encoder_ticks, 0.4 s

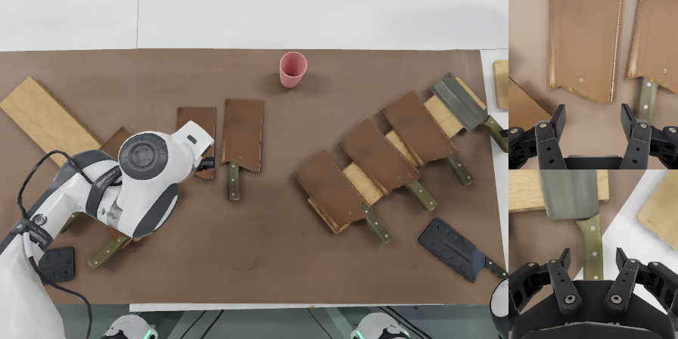R joints -9 35 -29 -83 26 117 -75, 643 -746 84, 12 8 -99, 54 -84 0, 64. L joints -20 5 -11 -116 5 126 -33, 535 157 123, 9 1 -100, 4 -100 -1, 63. Camera 436 -8 860, 12 0 -99, -1 -100 0
1948,2451,1717,1100,2345,3379,1194,64,1815,2109,1922,729,2104,3485,1674,63

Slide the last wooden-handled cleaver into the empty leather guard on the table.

1952,2474,1721,1083,2362,3414,1177,63,1815,2109,1922,729,2104,3485,1674,63
